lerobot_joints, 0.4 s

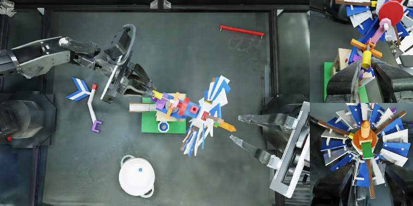R joints 26 -35 27 141 -69 57, -12 -160 325, 31 68 -67, -91 42 1, 32. L joints 31 -1 33 -93 50 86, 77 15 217, -37 -88 -30, -85 19 48, 14. Camera 2 -4 694, 9 2 -100, 1 -100 -2
{"right_j1.pos": 26.5, "right_j2.pos": -35.1, "right_j3.pos": 26.9, "right_j4.pos": 141.4, "right_j5.pos": -69.0, "right_j6.pos": 57.4, "right_grip.pos": 54, "left_j1.pos": 31.3, "left_j2.pos": -1.2, "left_j3.pos": 32.9, "left_j4.pos": -93.4, "left_j5.pos": 49.7, "left_j6.pos": 85.8, "left_grip.pos": 23}

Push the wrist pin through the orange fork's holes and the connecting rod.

{"right_j1.pos": 26.5, "right_j2.pos": -35.1, "right_j3.pos": 26.9, "right_j4.pos": 141.4, "right_j5.pos": -69.0, "right_j6.pos": 57.4, "right_grip.pos": 54, "left_j1.pos": 30.9, "left_j2.pos": -1.8, "left_j3.pos": 33.7, "left_j4.pos": -93.3, "left_j5.pos": 49.3, "left_j6.pos": 85.6, "left_grip.pos": 0}
